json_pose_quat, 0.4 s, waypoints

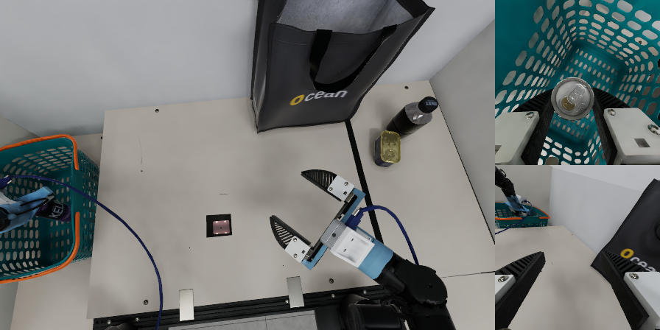R 254 -134 230, 72 66 -21, 69 -65 32, 95. L 357 550 -3, 34 26 -90, 61 -79 1, 55. Camera 167 -40 716, 32 -3 -95, -11 -99 -1
{"right": {"position": [0.254, -0.134, 0.230], "rotation": [0.129, -0.669, -0.400, -0.613], "gripper": 0.095}, "left": {"position": [0.357, 0.550, -0.003], "rotation": [0.068, -0.923, -0.315, -0.209], "gripper": 0.055}}

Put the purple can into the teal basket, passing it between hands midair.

{"right": {"position": [0.255, -0.135, 0.227], "rotation": [0.126, -0.673, -0.399, -0.610], "gripper": 0.096}, "left": {"position": [0.357, 0.552, -0.011], "rotation": [0.074, -0.926, -0.304, -0.212], "gripper": 0.015}}
